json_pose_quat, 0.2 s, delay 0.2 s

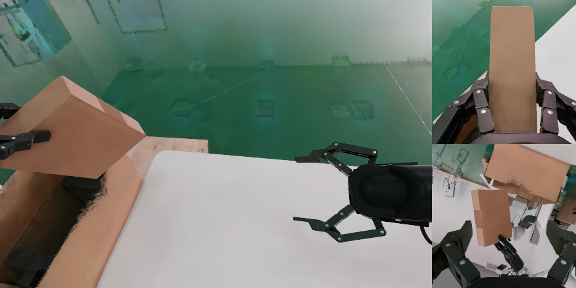R 433 -6 352, 7 92 -38, -94 -7 -34, 94. L 407 428 468, 76 -34 -56, -57 -76 -31, 51. Camera 229 39 700, 61 24 -76, 25 -96 -11
{"right": {"position": [0.433, -0.006, 0.352], "rotation": [0.475, -0.668, 0.492, 0.294], "gripper": 0.094}, "left": {"position": [0.407, 0.428, 0.468], "rotation": [0.010, 0.811, -0.346, 0.471], "gripper": 0.051}}

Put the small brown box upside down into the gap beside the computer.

{"right": {"position": [0.434, -0.010, 0.353], "gripper": 0.095}, "left": {"position": [0.402, 0.495, 0.468], "rotation": [-0.028, 0.850, -0.262, 0.456], "gripper": 0.010}}
